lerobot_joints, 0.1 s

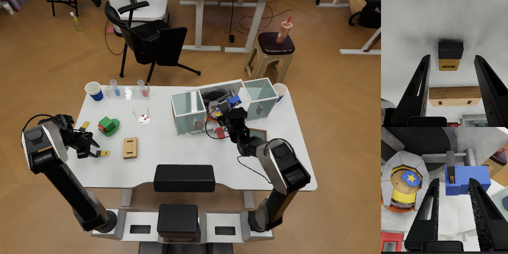R joints 24 104 -48 -35 -21 -23, 442 -200 168, 96 5 -29, 19 -86 48, 30. L joints 26 118 -76 55 -18 -66, 289 407 28, 2 -28 -96, 100 5 1, 45. Camera -93 -26 896, 51 -1 -86, 0 -100 1
{"right_j1.pos": 24.2, "right_j2.pos": 104.3, "right_j3.pos": -48.4, "right_j4.pos": -35.4, "right_j5.pos": -21.2, "right_j6.pos": -23.4, "right_grip.pos": 32, "left_j1.pos": 26.2, "left_j2.pos": 117.9, "left_j3.pos": -75.9, "left_j4.pos": 54.5, "left_j5.pos": -18.0, "left_j6.pos": -66.0, "left_grip.pos": 48}

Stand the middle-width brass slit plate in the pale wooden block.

{"right_j1.pos": 24.2, "right_j2.pos": 104.3, "right_j3.pos": -48.4, "right_j4.pos": -35.4, "right_j5.pos": -21.2, "right_j6.pos": -23.4, "right_grip.pos": 31, "left_j1.pos": 25.6, "left_j2.pos": 118.6, "left_j3.pos": -72.5, "left_j4.pos": 51.0, "left_j5.pos": -18.0, "left_j6.pos": -66.1, "left_grip.pos": 49}
